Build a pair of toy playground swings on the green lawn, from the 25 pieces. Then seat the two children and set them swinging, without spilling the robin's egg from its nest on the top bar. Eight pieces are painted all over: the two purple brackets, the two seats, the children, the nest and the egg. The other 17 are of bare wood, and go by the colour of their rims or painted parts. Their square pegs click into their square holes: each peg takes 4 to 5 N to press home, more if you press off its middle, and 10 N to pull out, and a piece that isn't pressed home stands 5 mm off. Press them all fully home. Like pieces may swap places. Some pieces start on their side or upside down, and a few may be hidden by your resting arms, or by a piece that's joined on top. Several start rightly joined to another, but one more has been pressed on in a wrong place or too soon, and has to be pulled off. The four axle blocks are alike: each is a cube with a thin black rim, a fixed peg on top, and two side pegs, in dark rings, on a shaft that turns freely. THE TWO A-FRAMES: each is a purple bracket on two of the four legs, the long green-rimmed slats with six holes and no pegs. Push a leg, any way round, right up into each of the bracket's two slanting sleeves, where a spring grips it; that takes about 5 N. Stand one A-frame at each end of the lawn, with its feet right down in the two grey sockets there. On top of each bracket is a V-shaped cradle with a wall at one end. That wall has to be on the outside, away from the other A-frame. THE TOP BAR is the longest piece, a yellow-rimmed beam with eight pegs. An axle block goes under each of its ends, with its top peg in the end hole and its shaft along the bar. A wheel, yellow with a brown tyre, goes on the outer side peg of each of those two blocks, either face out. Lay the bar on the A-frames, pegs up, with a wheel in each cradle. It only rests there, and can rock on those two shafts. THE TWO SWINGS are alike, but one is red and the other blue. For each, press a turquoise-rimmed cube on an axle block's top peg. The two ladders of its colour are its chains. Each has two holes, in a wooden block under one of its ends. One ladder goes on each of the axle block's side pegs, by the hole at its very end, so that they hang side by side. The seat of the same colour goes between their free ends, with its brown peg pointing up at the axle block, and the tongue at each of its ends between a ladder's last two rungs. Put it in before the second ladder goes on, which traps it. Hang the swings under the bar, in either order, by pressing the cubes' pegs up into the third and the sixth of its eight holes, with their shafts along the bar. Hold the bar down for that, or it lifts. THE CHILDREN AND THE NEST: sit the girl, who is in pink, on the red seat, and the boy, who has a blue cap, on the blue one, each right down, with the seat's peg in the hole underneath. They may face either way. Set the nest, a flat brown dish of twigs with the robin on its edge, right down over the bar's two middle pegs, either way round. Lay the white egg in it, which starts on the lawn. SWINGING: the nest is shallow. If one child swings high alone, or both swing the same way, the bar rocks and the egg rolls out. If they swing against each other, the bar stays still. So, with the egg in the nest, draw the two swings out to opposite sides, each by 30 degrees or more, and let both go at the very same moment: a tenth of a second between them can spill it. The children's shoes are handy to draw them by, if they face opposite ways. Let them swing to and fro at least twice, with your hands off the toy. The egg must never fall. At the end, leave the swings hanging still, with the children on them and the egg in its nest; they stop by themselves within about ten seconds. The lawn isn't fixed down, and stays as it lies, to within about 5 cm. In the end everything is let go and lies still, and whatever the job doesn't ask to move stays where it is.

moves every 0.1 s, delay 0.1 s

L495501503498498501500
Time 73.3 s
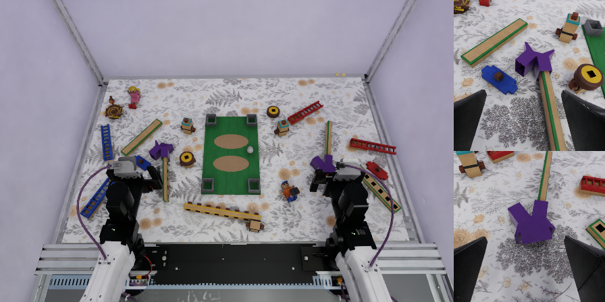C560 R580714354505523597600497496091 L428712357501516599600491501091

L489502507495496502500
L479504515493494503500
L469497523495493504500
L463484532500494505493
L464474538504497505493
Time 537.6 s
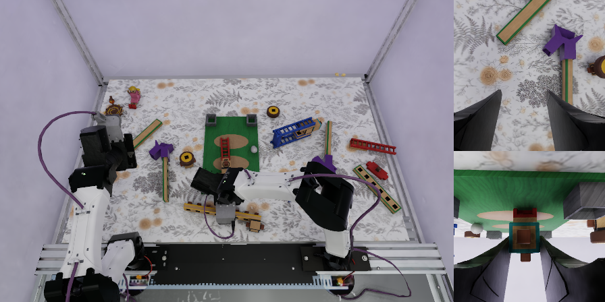C560 R495726355498588548400500497032 L417696358491565576599501510053

R497501498501500500522
R498501498
R498501499
R499501499
R499494497
R499487494
R499476491
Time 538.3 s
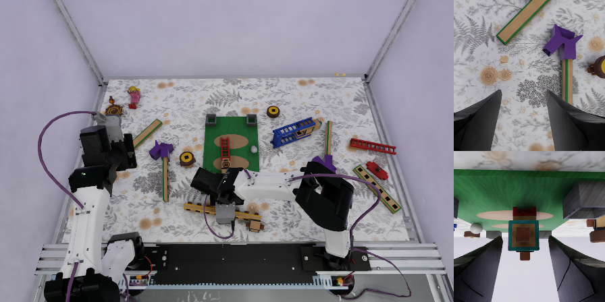C560 R495725355498588548400500497054 L417696358491565576599501510053

R500464488
R502461488500508502500
R507464488499516504500
R520475492498523505500
R531485494497527504500
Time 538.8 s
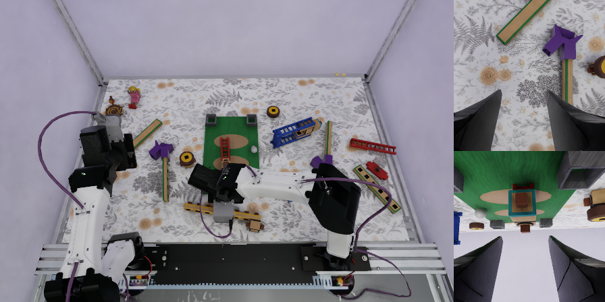C560 R495714353499588548400496505054 L417696358491565576599501510053

R540489495497529505500
R543490497497530506500
R548491499498530507500
R553497499497530506500
R556503497496529505500
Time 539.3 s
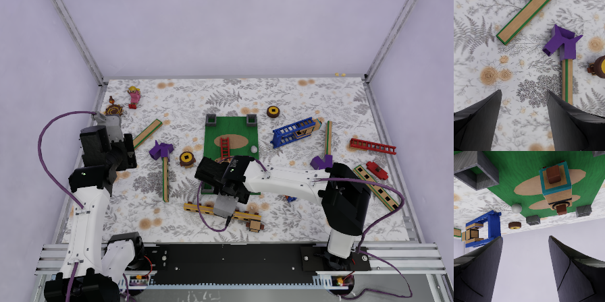C560 R510710353506589545408488536054 L417696358491565576599501510053

R554505497496528505500
R541505496496521504500
R539505496497520504500
R540505496497520504500
R537506496497518503500
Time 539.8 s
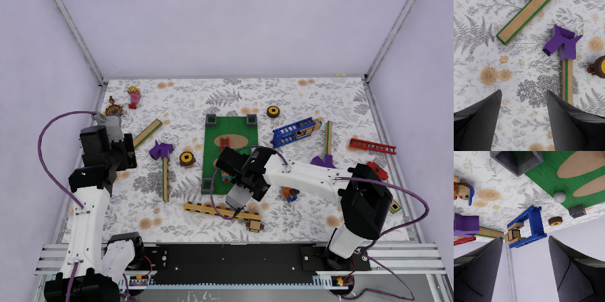C560 R527711354512591540421485560054 L417696358491565576599501510053

R540506498497519504500
R540506498497519504500
R538507498496518504500
R538507499497518504500
R539507499497518505500
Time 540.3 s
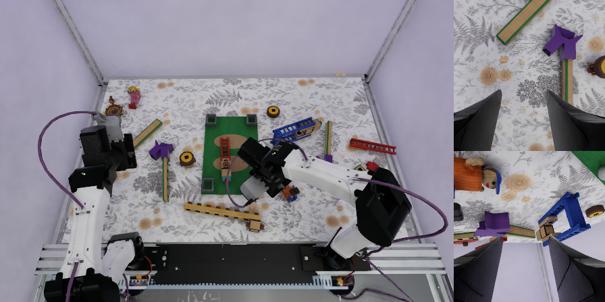C560 R543712356516593535438482576054 L417696358491565576599501510053

R536508498497517504500
R538508500498518505500
R537508501498518505500
R535509500498517505500
R536508501498517505500
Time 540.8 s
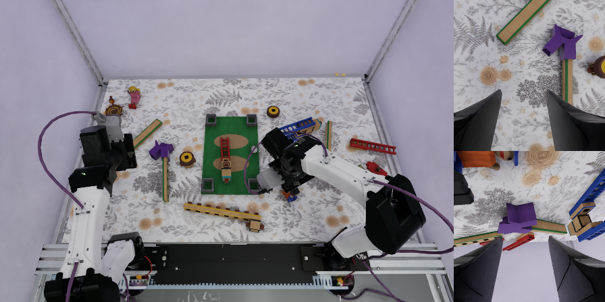C560 R560714356519594528458482589054 L417696358491565576599501510053

R536508502498517506500
R534508502498515505500
R536508502497515505500
R535509503497514505500
R533508503497513505500
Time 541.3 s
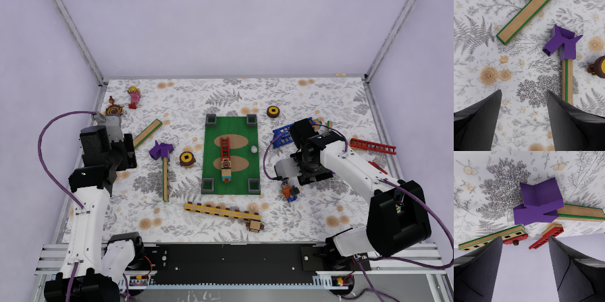C560 R576715357519596522481481596054 L417696358491565576599501510053

R534509503497514505500
R535510503497514505500
R531511504497513505500
R533511506497513506500
R533510508497514506500
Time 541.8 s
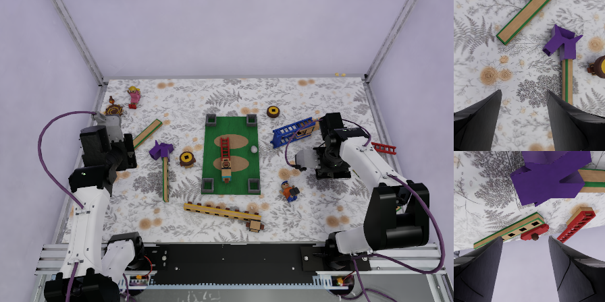C560 R592718357518597516504483598054 L417696358491565576599501510053

R529507510498513506500
R532505513499514506500
R533505513499515506500
R529505511499513506500
R531506510498514506500
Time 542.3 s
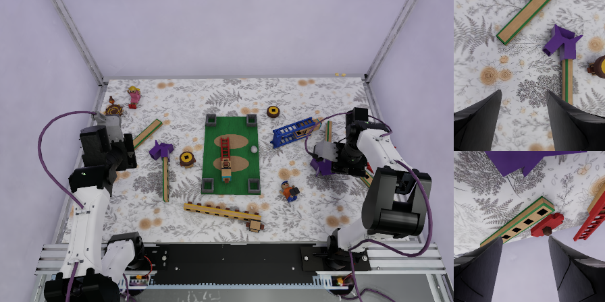C560 R607720359516598510527486595054 L417696358491565576599501510053

R532506509498516507500
R525505508498513506500
R527506505497516507500
R523507503497516507500
R520506503497515507500
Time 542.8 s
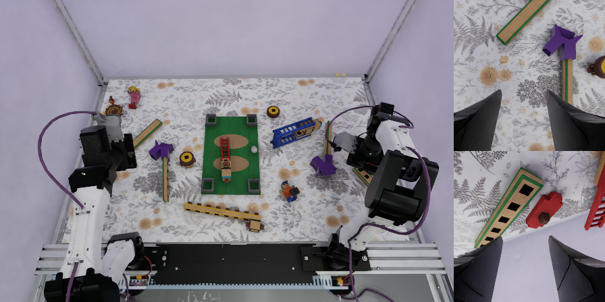C560 R620721362512599508543487589054 L417696358491565576599501510053

R519507501497517507500
R514506500496516507500
R512505501497516508500
R510506501497514507500
R506506499496513507500
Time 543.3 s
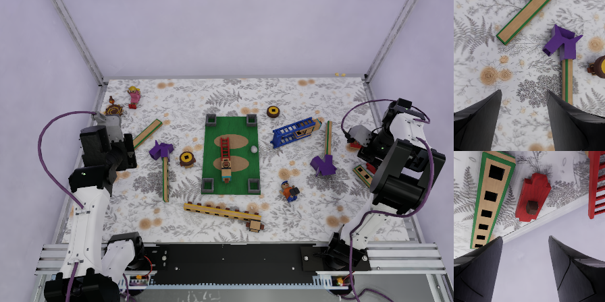C560 R629722363509599506559490580054 L417696358491565576599501510053

R504506499496512507500
R503505500496513507500
R504506499497513507500
R503505498497513506500
R501506498497514507500
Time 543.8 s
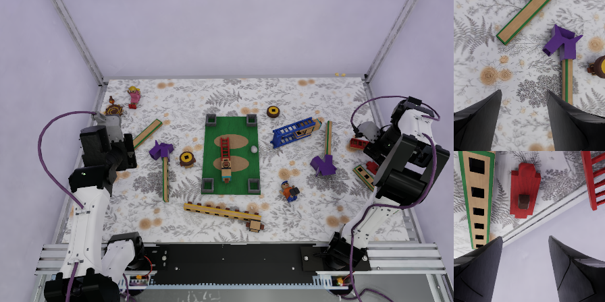C560 R633722363506600504569493572054 L417696358491565576599501510053

R500505499496515507500
R498505500497512506500
R496506499497509505500
R494505498497506505500
R494505499497504504500
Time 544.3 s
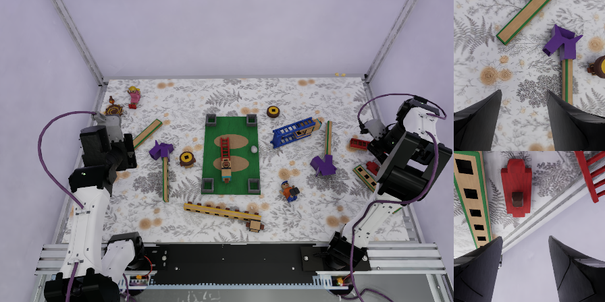C560 R634722363504600503576495565054 L417696358491565576599501510053

R495505499497503504500
R496505500498503504500
R496505500498503504500
R496505500498503503500
R496505500498503503500
R496505500498503503500
R496505500497503503500
R496505499497503503500
R496505499497503503500
R496505500498502503500
R497505500498502503500
R496505500498502503500
R496505500497502503500
R496505500497502503500
R496505499497502503500
R496505500498502503500
R497505500498502503500
R496505500498502503500
R496505500497502503500
R496505499497502503500
R496505499497502503500
R496505500498502503500
R496505500498502503500
R496505500498502503500
R496505500497502503500
R496505499497502503500
R497505500498502503500
R497503500498502503500
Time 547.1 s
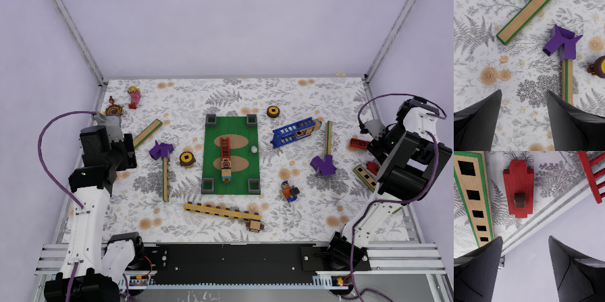C560 R634723363503600502576496564054 L417696358491565576599501510053

R497503501498502503500
R497503501498502502500
R497503501499502502500
R497503500499502502500
R497504500499502502500
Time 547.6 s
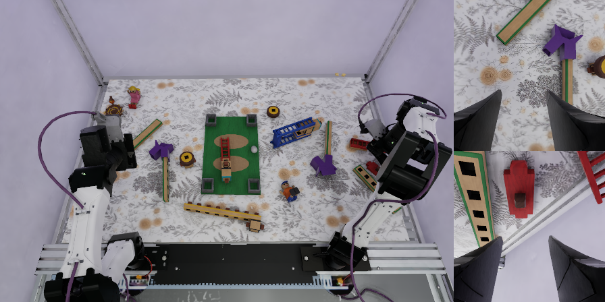C560 R634722363503600502577497564054 L417696358491565576599501510053

R494504500499502503500
R492503501499501503500
R492507500499501503500
R493511500499501503500
R493518499499501503500
R493524499498501503500
R494528501
